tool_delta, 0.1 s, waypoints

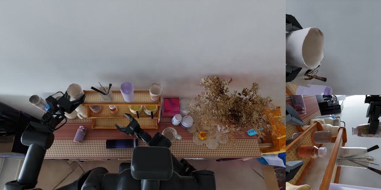R -148 1072 298, -78 19 60, 61 0 79, 77. L -361 883 400, 52 17 83, 85 0 -53, 67. Camera 1302, -1 92 40, 100 1 0

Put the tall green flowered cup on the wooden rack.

R494503523499500501499 L484509526503500500459
